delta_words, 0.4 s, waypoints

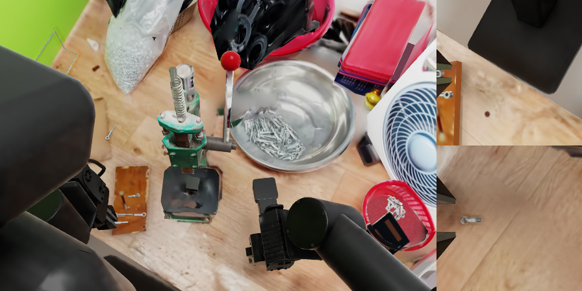R 104 909 165, 0 100 0, 99 0 12, 34. L -245 899 242, 17 98 -12, -1 12 99, 9. Camera 947, 0 90 43, 100 0 0

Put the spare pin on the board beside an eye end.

R down 15 away 11 tipaway 0 close 9 L right 3 down 8 tipaway 0 close 9
